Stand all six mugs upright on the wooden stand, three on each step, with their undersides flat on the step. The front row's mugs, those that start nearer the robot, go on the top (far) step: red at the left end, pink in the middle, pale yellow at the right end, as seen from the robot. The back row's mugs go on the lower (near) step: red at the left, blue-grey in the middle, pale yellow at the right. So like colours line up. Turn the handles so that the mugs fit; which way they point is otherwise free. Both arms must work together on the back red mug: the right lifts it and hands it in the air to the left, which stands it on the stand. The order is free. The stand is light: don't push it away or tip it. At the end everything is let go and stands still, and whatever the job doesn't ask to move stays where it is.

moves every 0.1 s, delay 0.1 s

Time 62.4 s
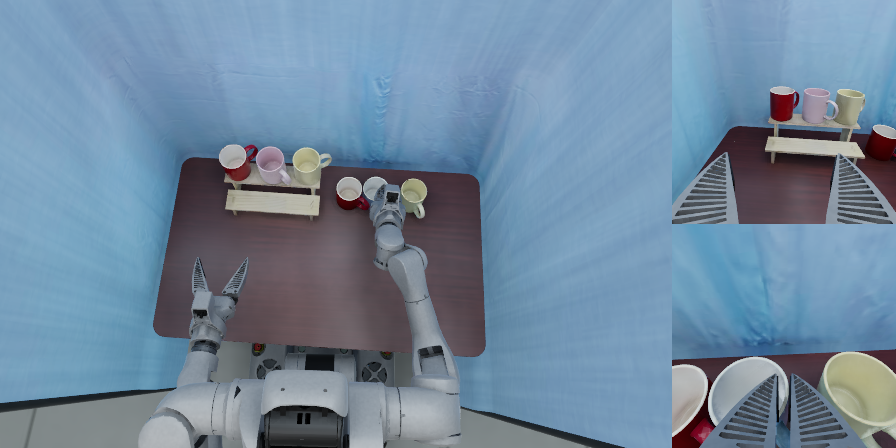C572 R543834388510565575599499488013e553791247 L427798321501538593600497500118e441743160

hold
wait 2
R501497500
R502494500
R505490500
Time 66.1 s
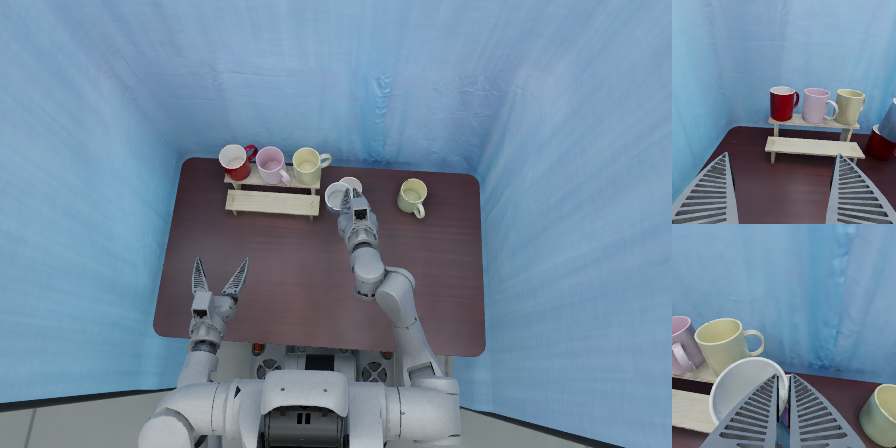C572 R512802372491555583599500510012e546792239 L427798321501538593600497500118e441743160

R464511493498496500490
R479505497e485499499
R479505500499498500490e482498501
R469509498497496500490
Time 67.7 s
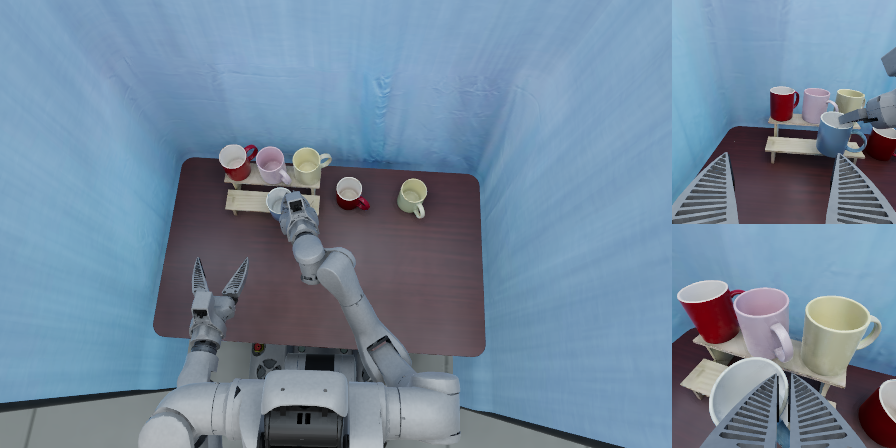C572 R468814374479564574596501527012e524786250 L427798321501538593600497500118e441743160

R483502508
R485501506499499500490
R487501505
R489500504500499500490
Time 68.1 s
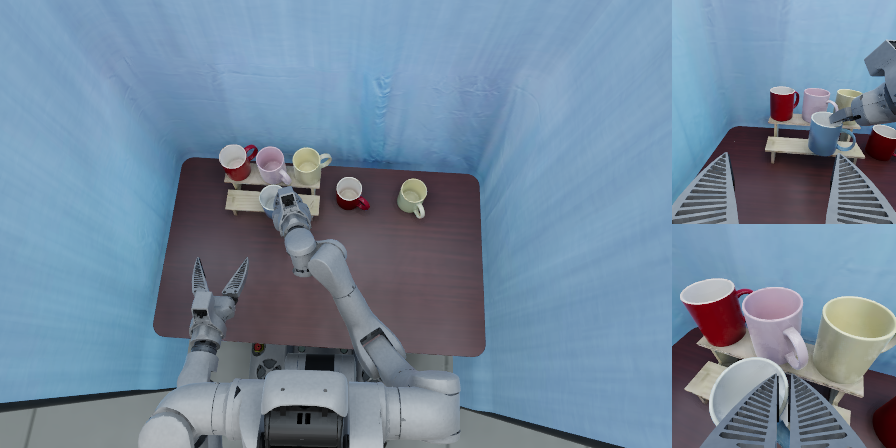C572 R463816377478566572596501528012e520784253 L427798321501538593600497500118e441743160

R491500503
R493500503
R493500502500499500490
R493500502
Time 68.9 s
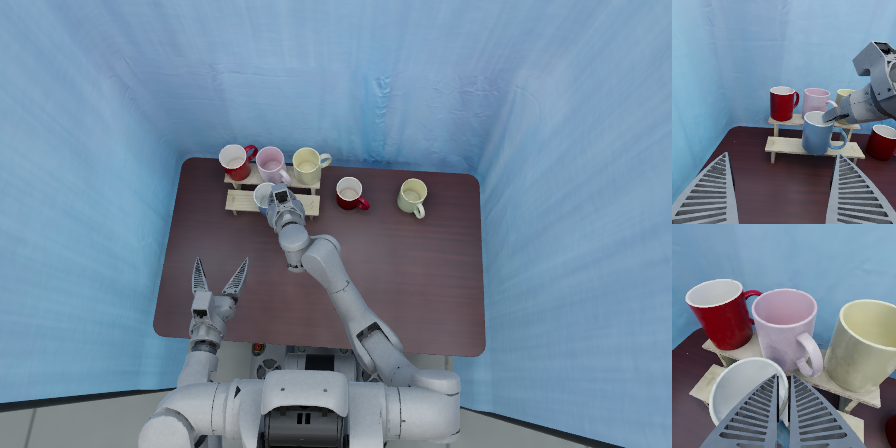C572 R459816379478567571596501529012e519783256 L427798321501538593600497500118e441743160

R497500500e502500504
R498500500e502500504
hold
hold
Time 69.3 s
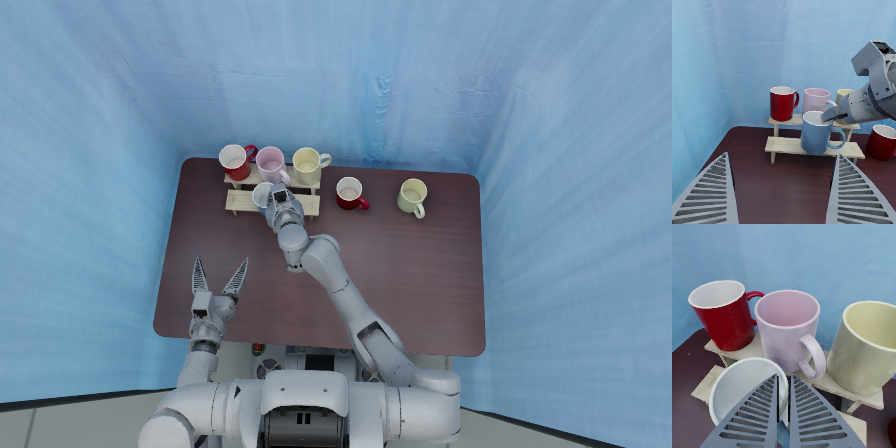C572 R458816379477566571596501529012e519783257 L427798321501538593600497500118e441743160

hold
R499504503
R499508505499500499490
R498509505
R498508505
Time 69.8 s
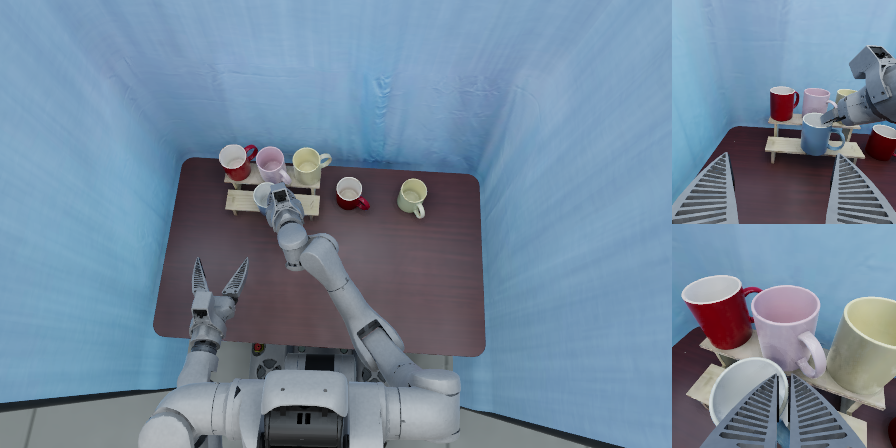C572 R458818380478567571596501529012e520783257 L427798321501538593600497500118e441743160

R498505503
R500504502
hold
hold
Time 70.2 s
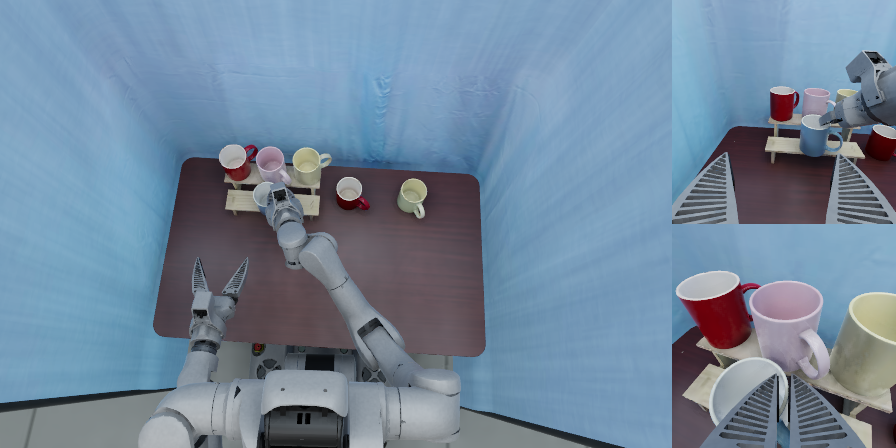C572 R457820381478567571596501529012e520782258 L427798321501538593600497500118e441743160

R500501500500499500515
R500501500500499500515
R500501499500500500514
hold
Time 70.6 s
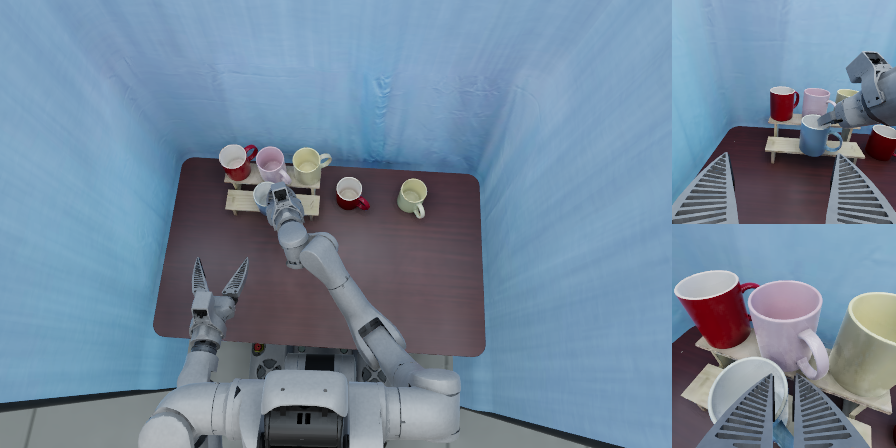C572 R457821381478567571596501529023e521783258 L427798321501538593600497500118e441743160

hold
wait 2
R501491495503500501500
R503483492506500502500
R507479488509500503500
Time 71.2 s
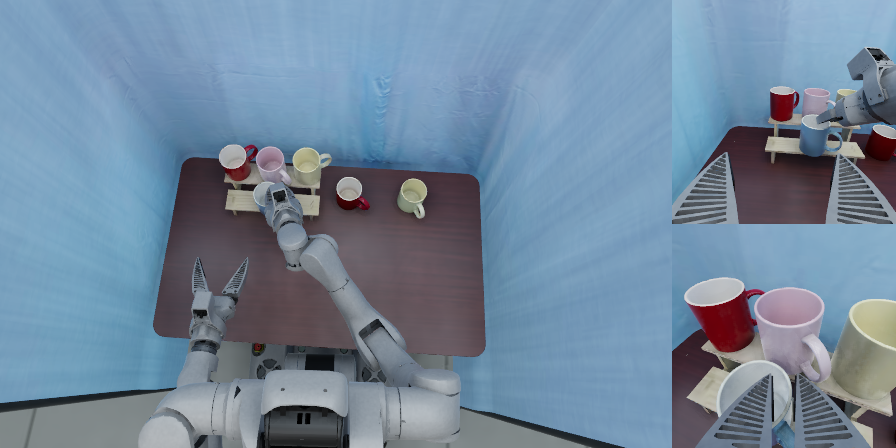C572 R457817380476564573595501530025e522784256 L427798321501538593600497500118e441743160

R509476486510500503500
R521485490508501504500
R533493495506501504500
R537499498505501503500
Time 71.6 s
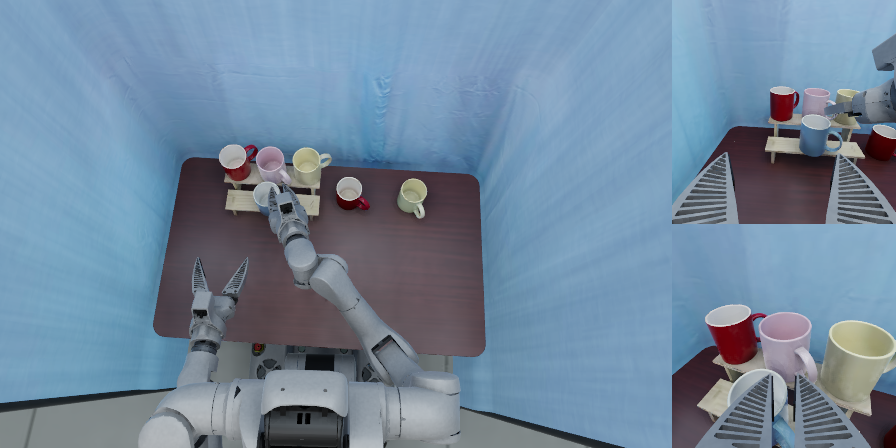C572 R461808377473553580595503530025e531789248 L427798321501538593600497500118e441743160

R537504500504501502510
R538509503503501501510
R540511505503501501507
R539512506
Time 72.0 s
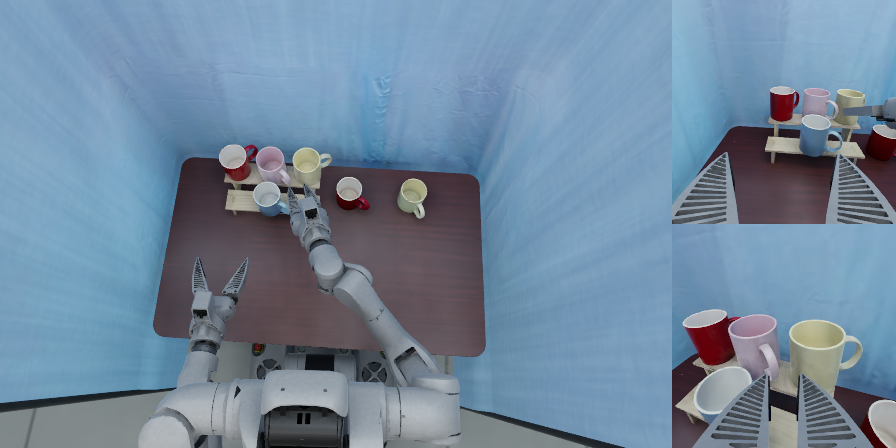C572 R475808377472547584596504529033e544792242 L427798321501538593600497500118e441743160

R539513506e522501490
R537513506e519500492
R536514506497499498500
R537514506495499496500
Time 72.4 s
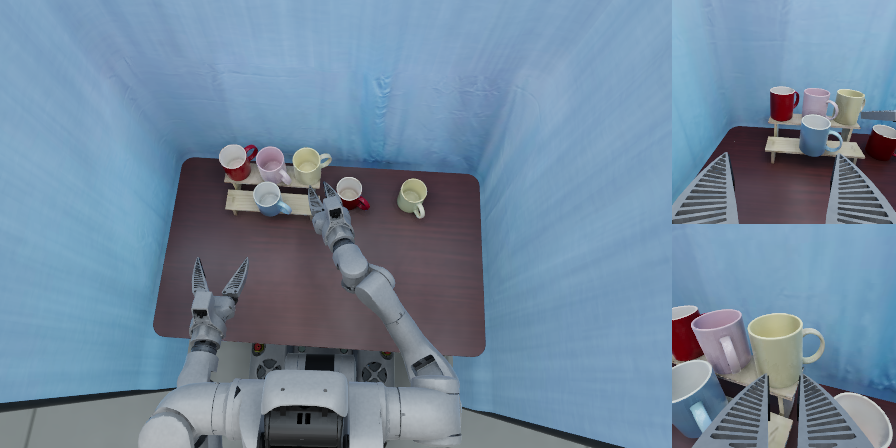C572 R490812380473547584596505529034e554792239 L427798321501538593600497500118e441743160

R536514507495499496500
R535511509494499496500
R535513509493499495500
R532511509493499495500
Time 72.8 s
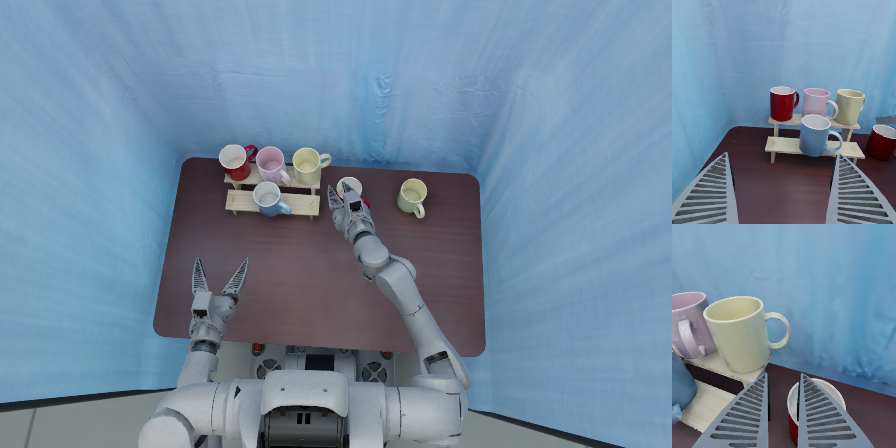C572 R502817382474553580596503529034e559791243 L427798321501538593600497500118e441743160

R522508507495499496500
R518505506496499497500
R517505505496499497500
R518505505496500497500
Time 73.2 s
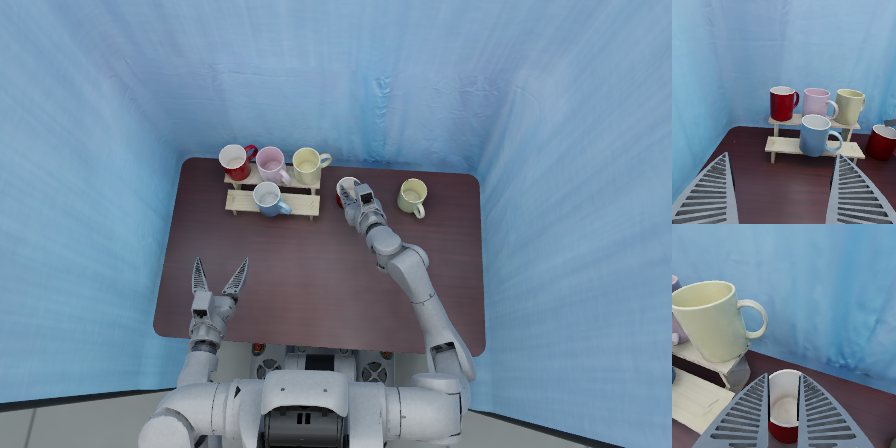C572 R512821385476561575595500531034e563789250 L427798321501538593600497500118e441743160

R514504504496500498500
R512503504497499498500e515493513
R509502503e517492512
R512501505499500498500
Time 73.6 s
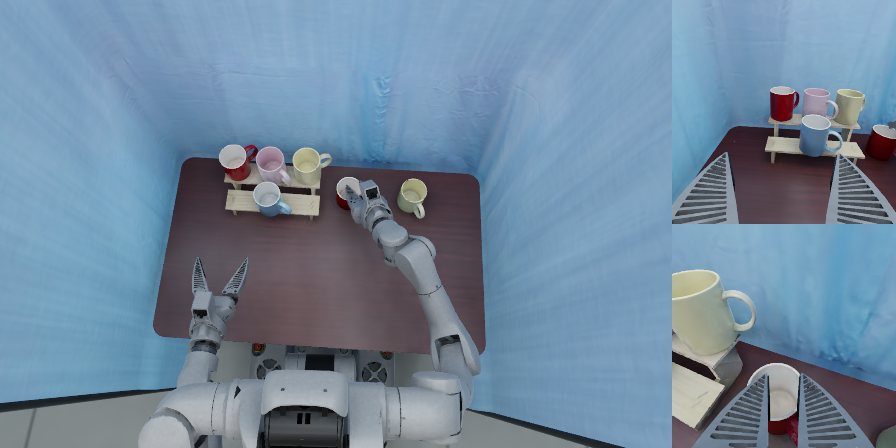C572 R517823385476565572595500532034e565787254 L427798321501538593600497500118e441743160

R509501504
R508502503498500499500
R507502502e512493509
R507501502498500499500e515492509
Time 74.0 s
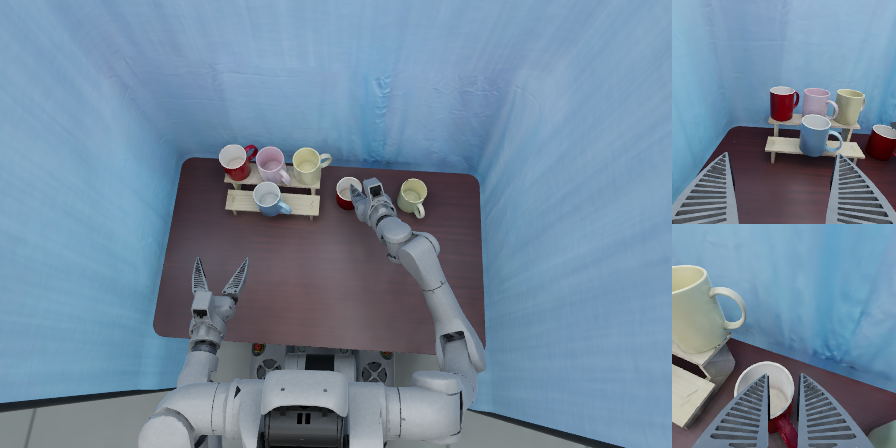C572 R519823386477566571595499532034e568786256 L427798321501538593600497500118e441743160

R509500504
R506498504
R502499501
hold
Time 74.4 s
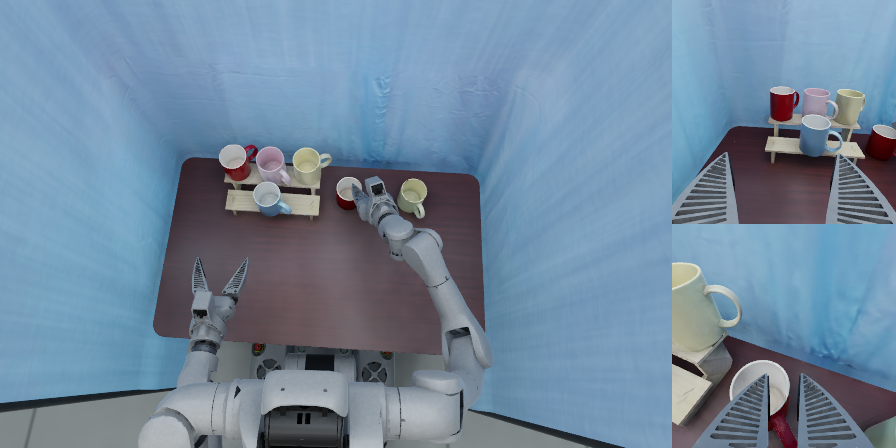C572 R521824387477568570595499532034e572784258 L427798321501538593600497500118e441743160

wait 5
R500508504
R498515508
R497517510
R498515510
R499510507
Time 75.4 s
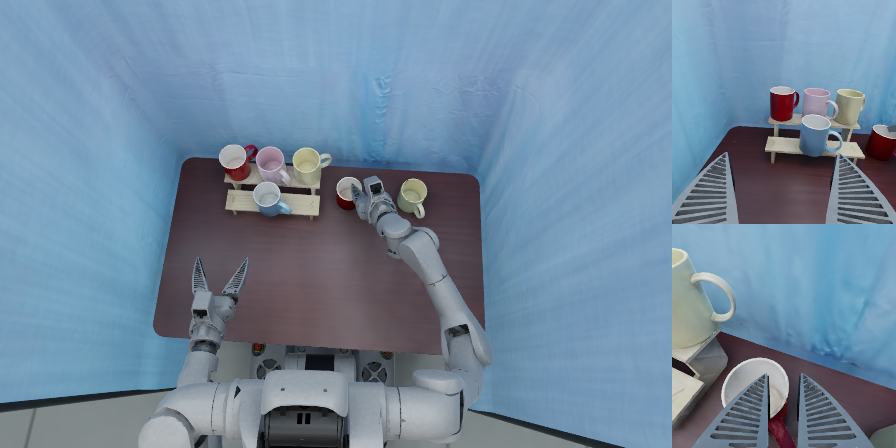C572 R520829389478568570595499532034e572784259 L427798321501538593600497500118e441743160

R499508505
R498508505e503497504
R498505504e504497504
R500501504
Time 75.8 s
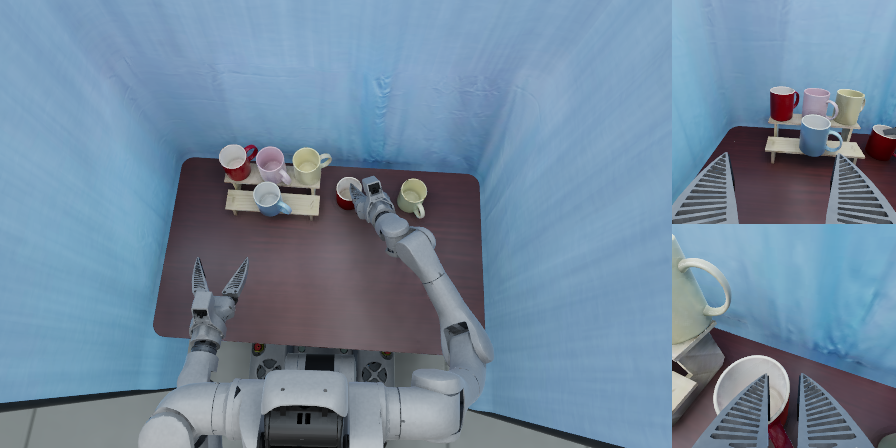C572 R520833391478568570595499532034e572783259 L427798321501538593600497500118e441743160

R500502503
R499502501500500500475
R499500501500500499475
R499499501500500500489
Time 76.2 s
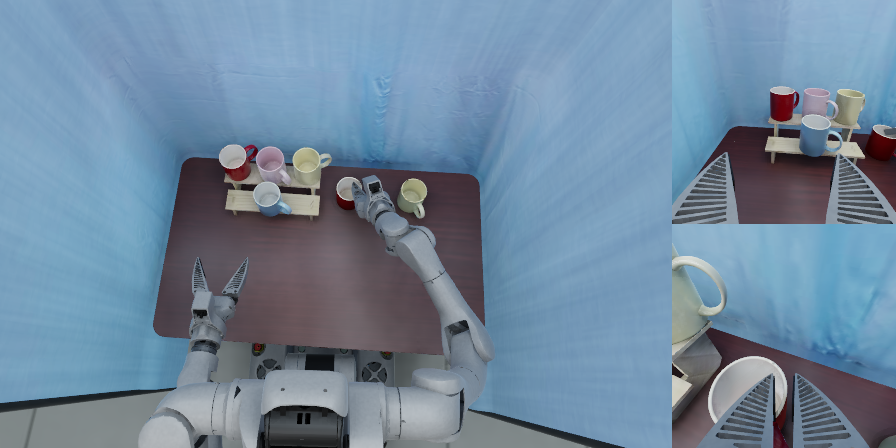C572 R520834392478568570595499531021e573783260 L427798321501538593600497500118e441743160

hold
hold
hold
R499500500500500500490
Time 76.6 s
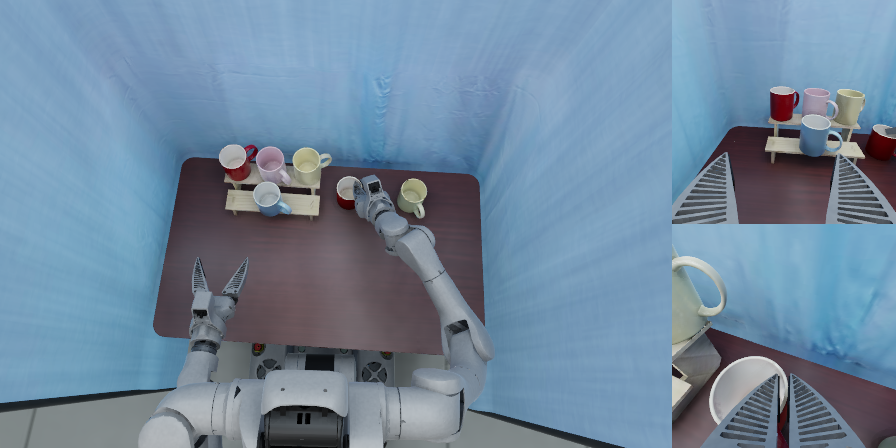C572 R520834392478568570595498531010e572783260 L427798321501538593600497500118e441743160

R499500500500500500490
R499500500500500500491
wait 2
R501497500
R501494500
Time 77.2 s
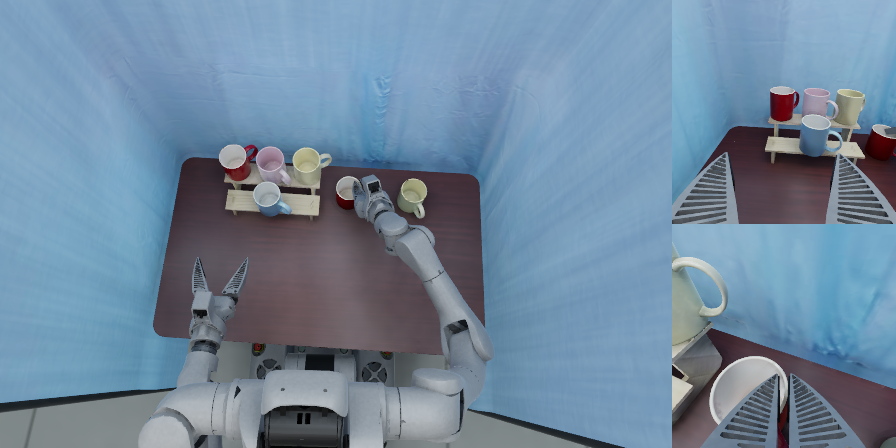C572 R520834392478568570595498531010e572783260 L427798321501538593600497500118e441743160

R500490500
R499487501
R498490501
R498495501
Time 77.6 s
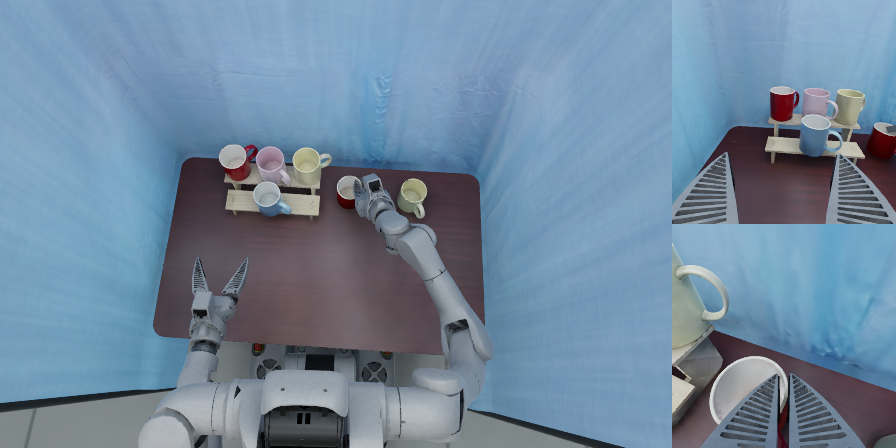C572 R520831392478569569595498531010e572783261 L427798321501538593600497500118e441743160

R499497501
R499497501
R499497501
R499498500
R500498500
hold
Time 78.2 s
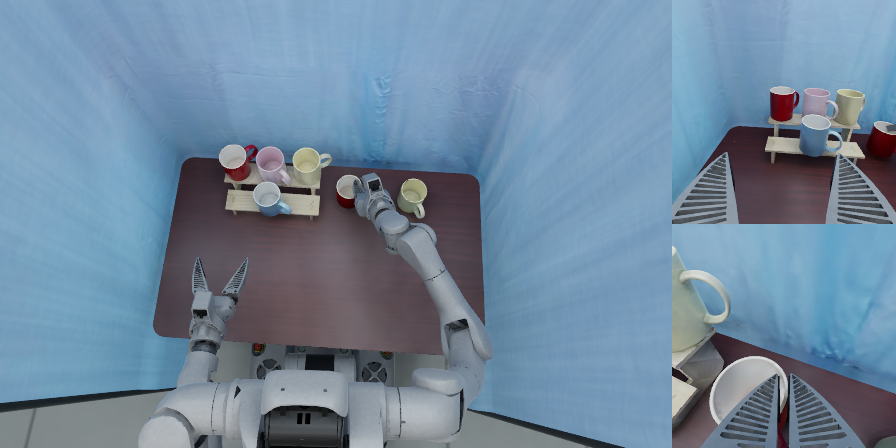C572 R520830392478568570595498531010e572783261 L427798321501538593600497500118e441743160

hold
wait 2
R498491496
R496481493
R489477485502499501491 Le478498497
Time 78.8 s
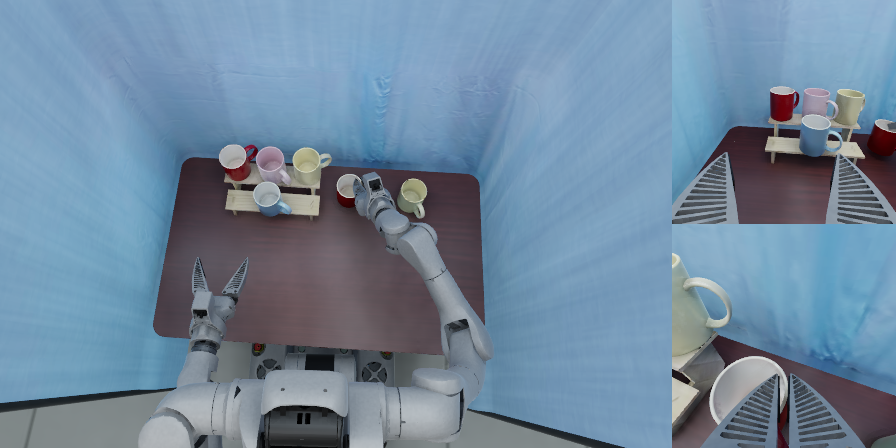C572 R520827391479568570595498531010e572783261 L427798321501538593600497500118e441743160

R485477478503499501491e502505486 Le471497496
R486485477502500501491 L503502499
R486489477502500501491
R481491473503500501491 Le473496498
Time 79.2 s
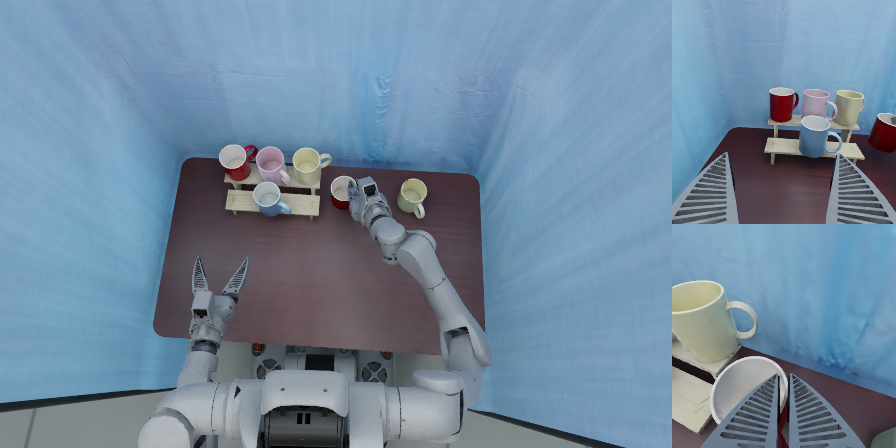C572 R515818385478565573595498531010e571784258 L427797321501537593600497500118e435743159

R477493470e501506480 Le467496498
R476497470501500501491e499505481 L506504505499502500460
R476498473502500501491 L507505510499502500460
R475500473502500502491 L507505512499502500460
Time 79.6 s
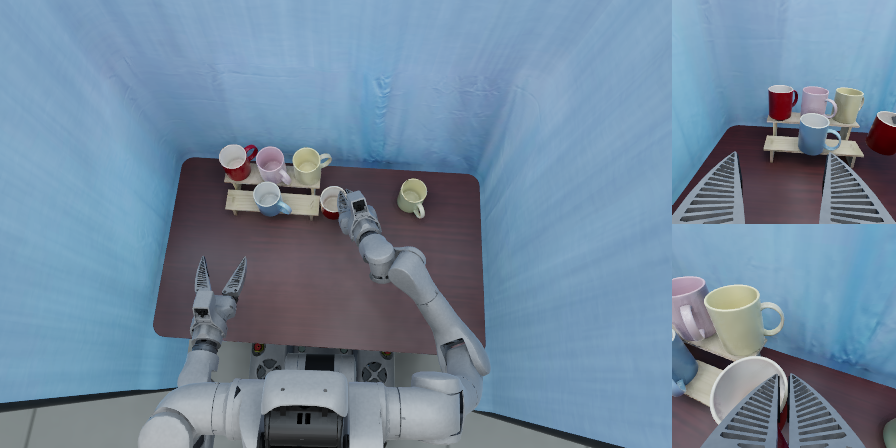C572 R507814374477562575595497531010e569787251 L428799322502538592600497499087e429744160

R473501474 L510508517498504500460e474525515
R471503475 L513511521497506501463e470533522
R471503476500501501491e472509480 L514509523497507501486
R470504479e466509480 L514508523496508501500
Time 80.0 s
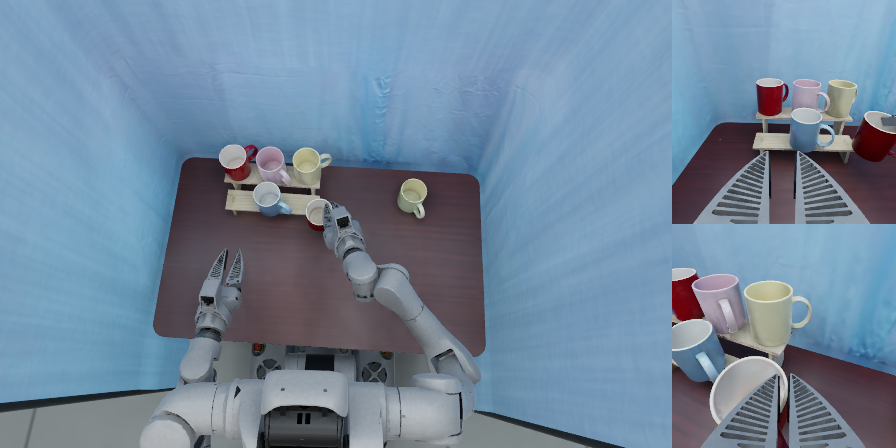C572 R496814365477561576595498530010e564790244 L432803328508542590600498492028e423755166

R466508477498501500491 L515509524495509502500
R466508479 L515506524496509502500
R467509484498501500491 L514504524496509502500
R468510487497502500491e455501485 L512506522495509503500
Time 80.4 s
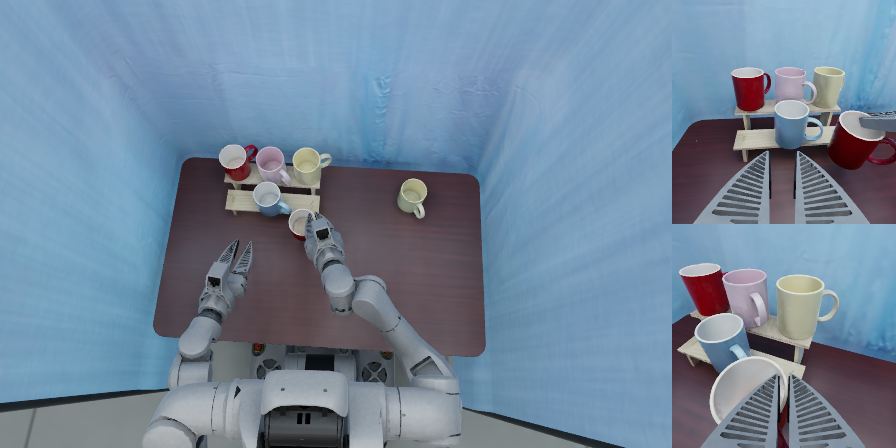C572 R484817358478562576596498529010e551792238 L439808335518549585598497481028e415768180

R469508489497502500491e451498484 L510505520496508503500
R474507488496500501491 L505502514498505503500
R478506491497499501491 L503502511498504503500
R482506496497500499491 L505503510497504503500
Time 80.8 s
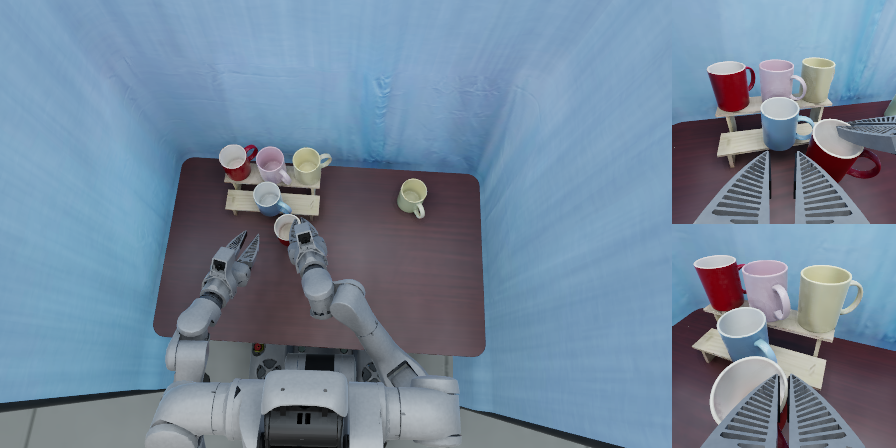C572 R474819354480564574596499527010e537792234 L443810341524554580596498472028e408777194

R482505496e468493491 L504503511498504503500
R485501499499501500491e469493489 L503502509499504503500
R483505492497500501491 L502502507498503503500
R488505494 L501502505498503502500
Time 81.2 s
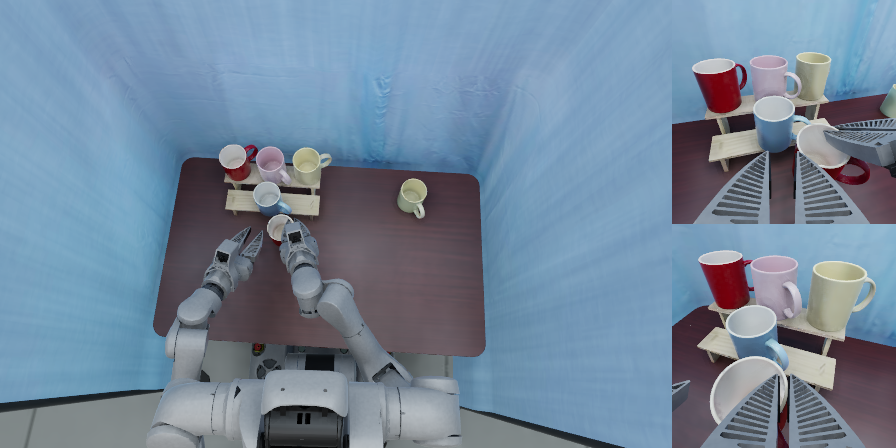C572 R469820354481566573597498526010e528790233 L445812344527557577595498468028e405780202

R491504496 L500501505499502502500e485498512
R493503498499500499491e485495494 L498502504500501503500
R493501499e482494493 L496502504500501503500
R489503495497499501491 L498502504499502503500
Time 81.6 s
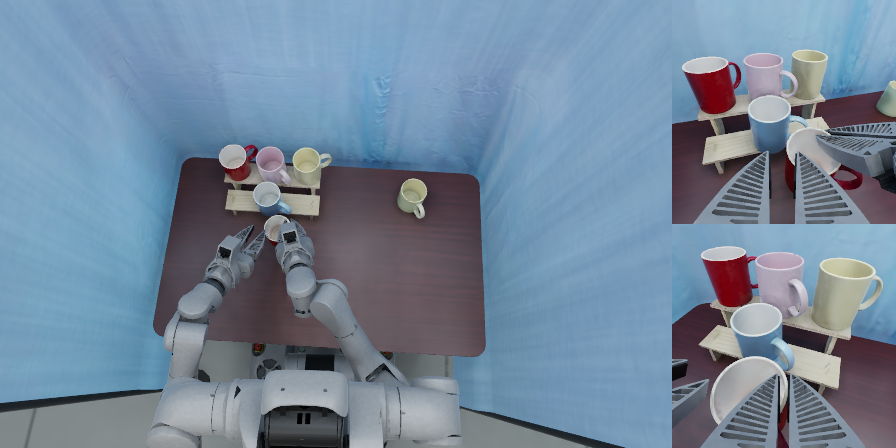C572 R467821354483567573597497525010e524789232 L446812345529559576594498466028e402780206

R492504496 L498501504499502503500
R494503497 L498501503
R496502498 L498501501
R497501498 L497501500
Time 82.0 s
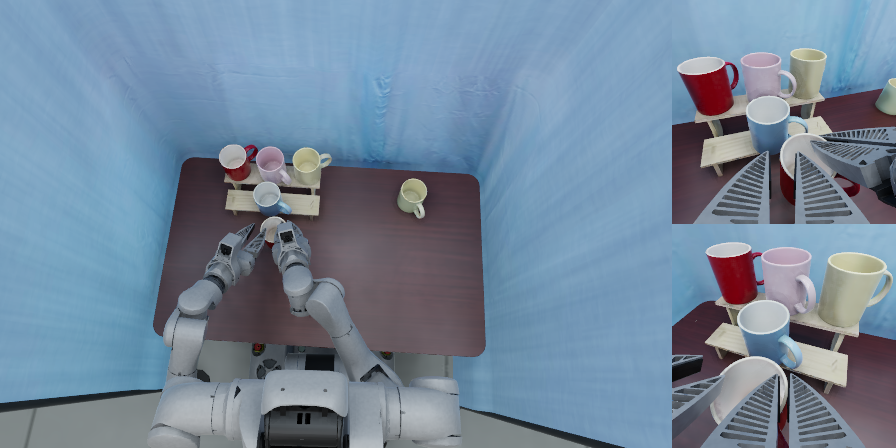C572 R465822353482568571597499526010e520787231 L447813347530560575593498464028e401781209

R498501498 L496501500
R498500498 L496501501
R498501499 L496501501
R498501499 L497501500
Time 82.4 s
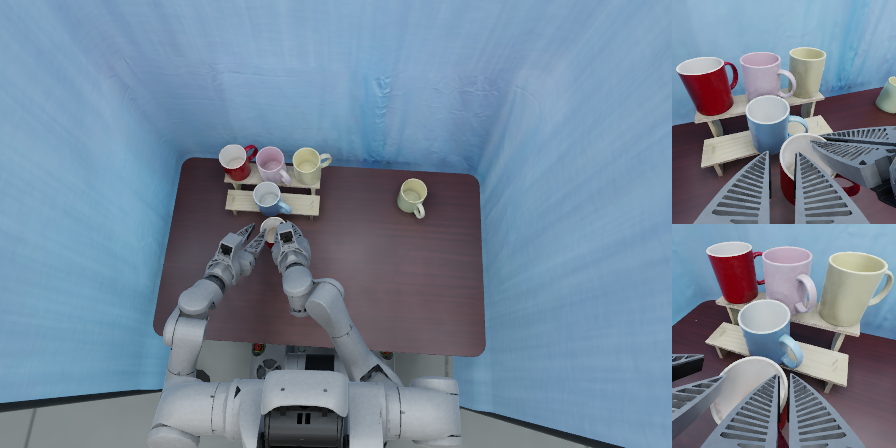C572 R464822353482568571597499526010e520787231 L447813347530560574593499464028e400780209

hold
hold
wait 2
L503506506
L506512511
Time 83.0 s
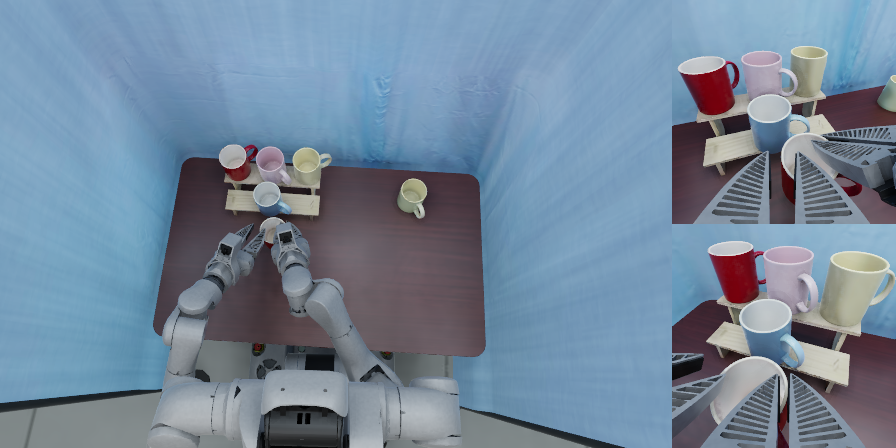C572 R464822353482568571596499526010e520787231 L446813347529560574593500464028e399780210

L504509509
L501507509
L502508510501500499500
L502507510
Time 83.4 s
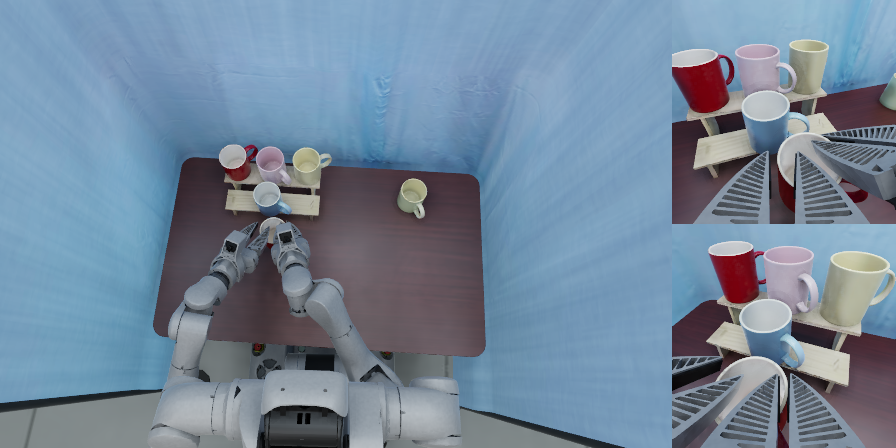C572 R464822353482568571596499526010e520787231 L448818350530560574593499464028e400781212

L502505507
L502504506
L501504505
L500503505
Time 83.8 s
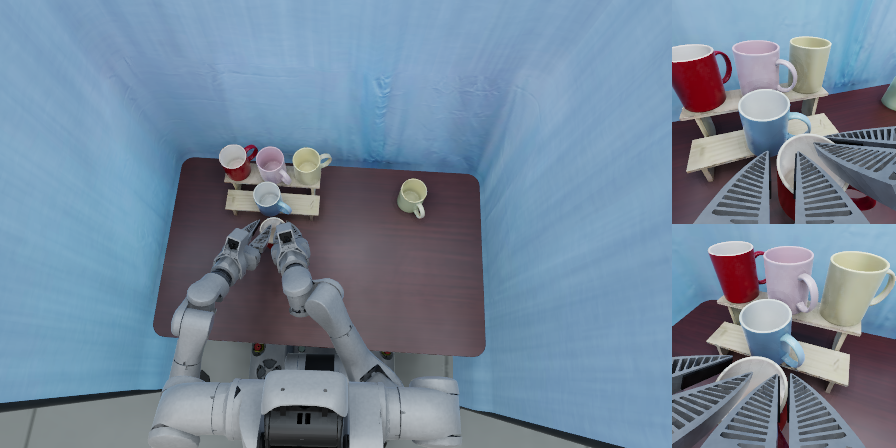C572 R464822353482568571596499526010e520787231 L449820352530560574593498463028e400782213

L500503505
L501502505
L501502504e495499505
L500501504e495499504
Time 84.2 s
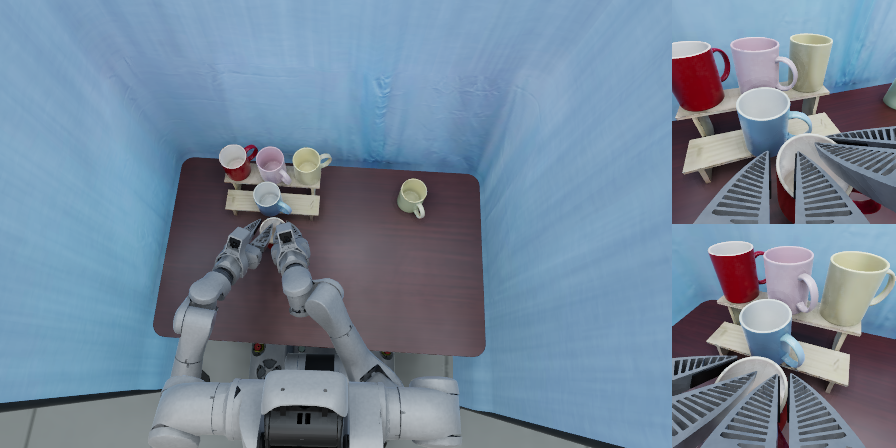C572 R464822353482568571596499526010e520787231 L450822353530560574593498464028e401782214

L501501503500500500480
L501500502500500500480
L500500501500500500492
L500500500500500500494
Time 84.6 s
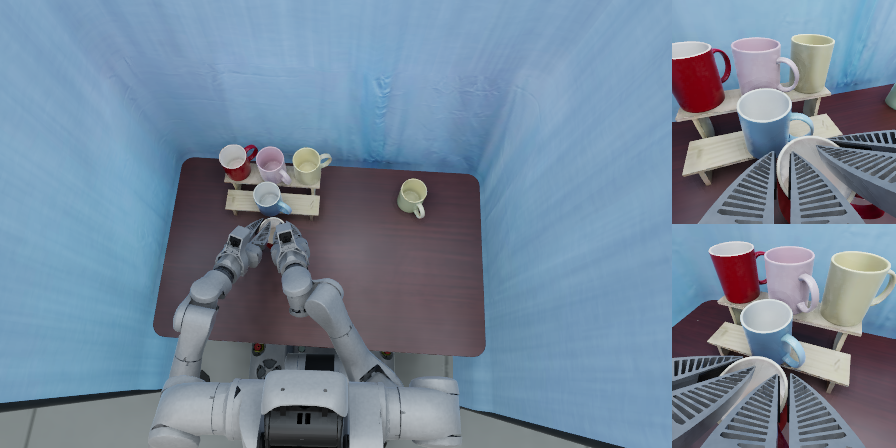C572 R464822353481568571596499527010e520787231 L450822354530560575593498464015e400782215

L500500500500500500494
L501500500500500500494
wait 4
L500500500500500500485
hold
hold
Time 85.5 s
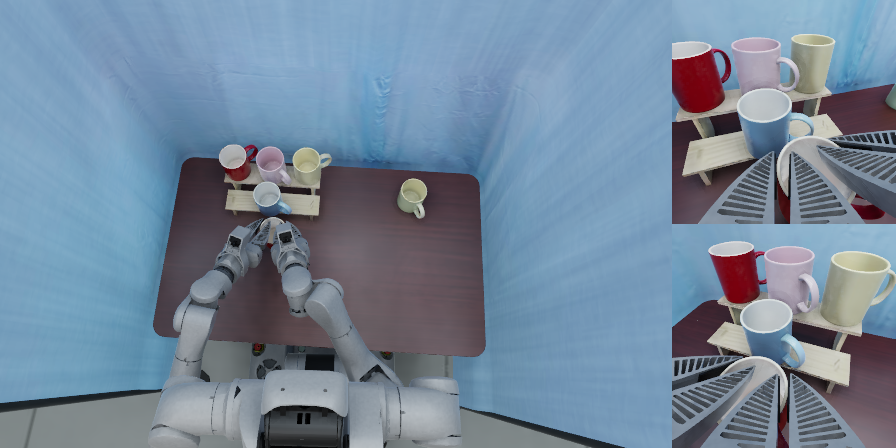C572 R464822353481568571596499526010e520787231 L450822354530560575593499464015e400782215

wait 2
R501500500500500500518
R501500500500500500518
R501500500500500500515 L500500500500500500487
L500499500500500500487
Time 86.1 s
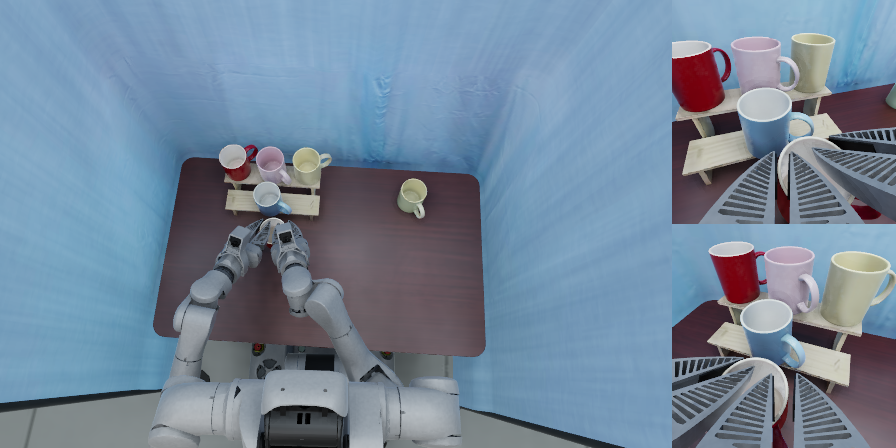C572 R464822353481568571596499527024e520787231 L450822354530560575593498464013e400782215

L500499500500500500487
hold
hold
R501492495503500501500
R503484490506500502500
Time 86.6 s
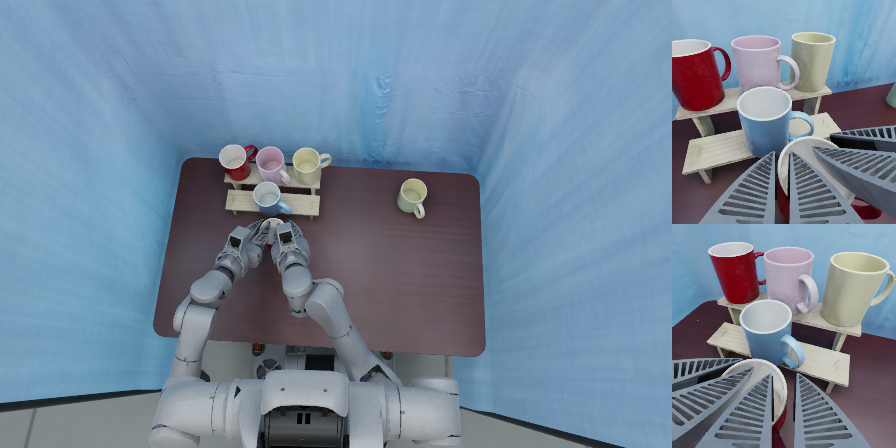C572 R464821353481568571596499526025e521787230 L450823354530560574593498464013e400782215

R504477484509500502500
R506475483510501503500e522503467
R519483491506503502500e513500472
R528492498502504501500
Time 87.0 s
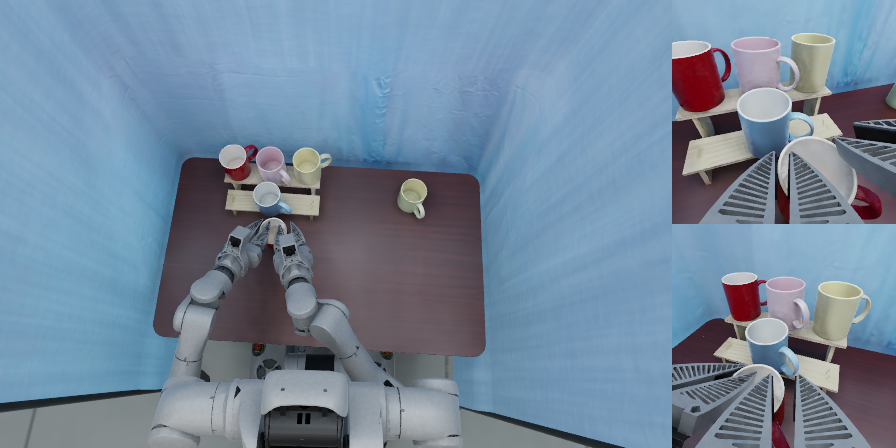C572 R467812348480558579597499525025e528789222 L450822354530560574593499464013e400782215

R533495504500505500500
R532499506500504500511 L493498501
R532501508500504500511 L486496501502500500490
R533502509500505500506e500499494 L483495501e488491491
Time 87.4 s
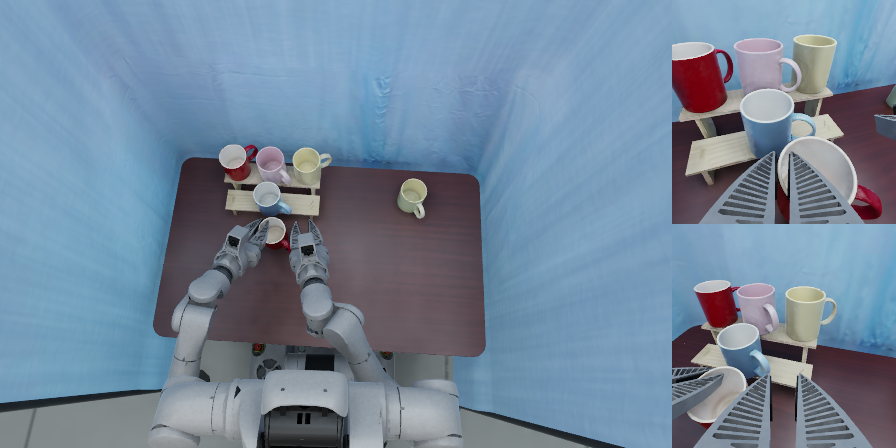C572 R480810350486557581598499518031e530789218 L448821355530559575593499464013e399781214

R518501504e495498494 L492500499e491493494
R518503504499502500500 L484498502501500500490
R527503508499503500500 L475494504502500499490
R532503510499504500500 L470493505503500500490
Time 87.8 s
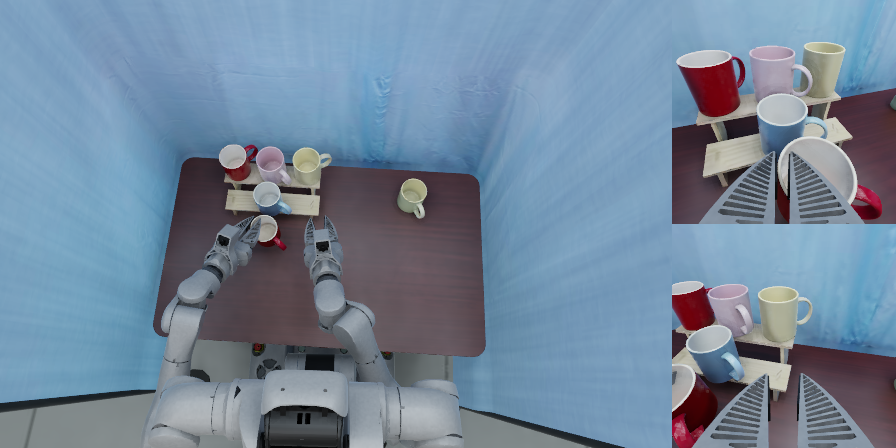C572 R492810354491557582599499512034e531789217 L441819356530557576593499464013e396779212

R517502505 L484497502
R517503505500502500500 L483497506
R525504509500504500500 L476495512501501498490
R532503511499505500500 L468492517
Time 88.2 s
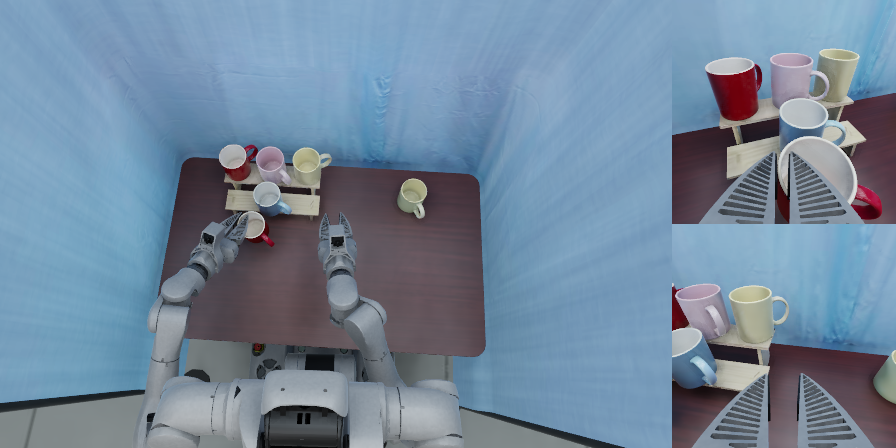C572 R502811357495557582600498507034e532790218 L433817358531555578593499464013e392776212

R517501507 L482495511
R516501507500502501500 L486497516
R525502511500503501500 L483498523
R532502514500504500500 L477497529500499499490
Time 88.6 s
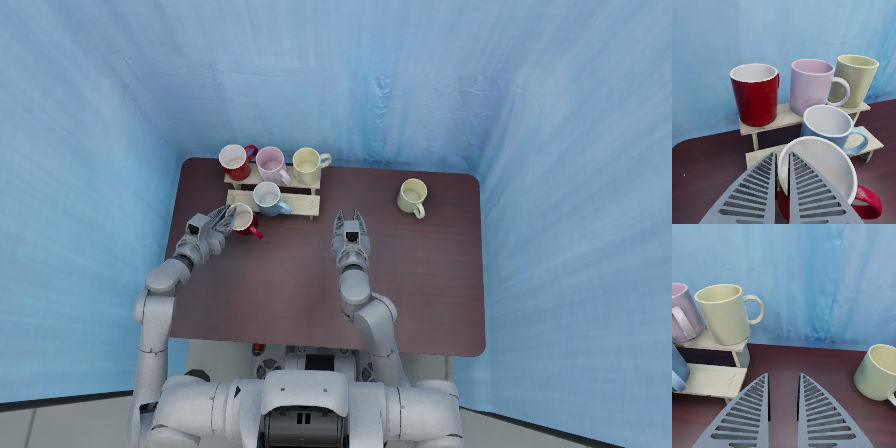C572 R513813360500558581600498502034e533790220 L425815364531555578593498463013e389775216

R517501509e509503509 L485496519
R516502508499501500500e511503511 L490500521498500502490
R529502513500503500500 L491505528495501503490
R535503515500504500500 L486504535495500504490
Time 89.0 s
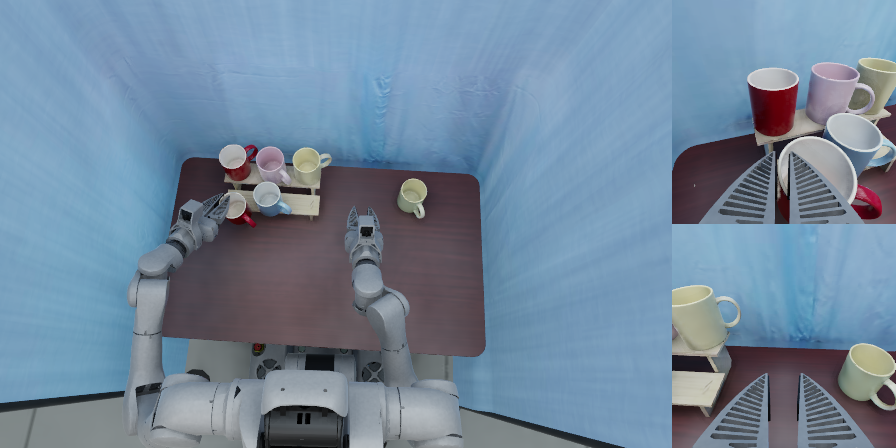C572 R523814363503559581600499498034e537791223 L420816373531557576593498464013e386774226

R517502509 L489499524498500503490
R516501510500502500500 L493498510
R525503513499503500500 L496501501
R532503515499504500500 L498502500
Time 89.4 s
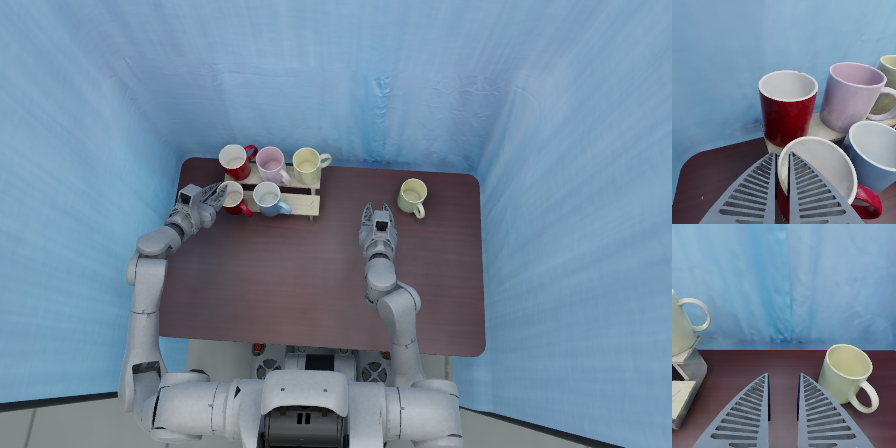C572 R534816367507560580600498493034e539792226 L417816381530560574593500463013e383772236

R516502509e513502512 L498501500
R516503509499501501500e516502512 L498501500
R530503514499503500500
R535503516499504500500
